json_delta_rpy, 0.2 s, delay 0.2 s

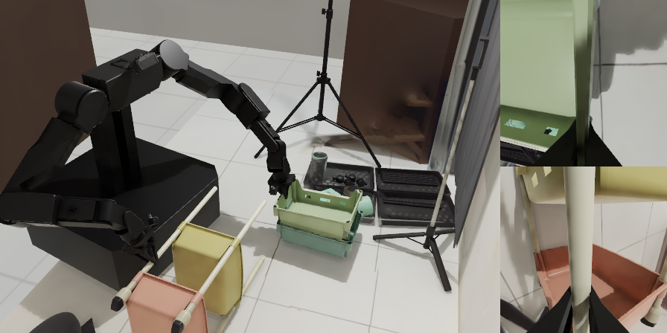R 436 -304 296, 52 10 -85, 84 10 53, 14. L 552 366 156, 24 6 -97, -96 -13 -25, 2. Base. Camera 1262 -1081 1403, -43 70 -56, 85 52 0

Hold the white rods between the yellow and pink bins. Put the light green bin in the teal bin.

{"right": {"grip": 0.00}, "left": {"position": {"x": 3.2, "y": -0.5, "z": -4.7}, "rotation": {"roll": -0.4, "pitch": 0.6, "yaw": 0.5}, "grip": 0.00}}
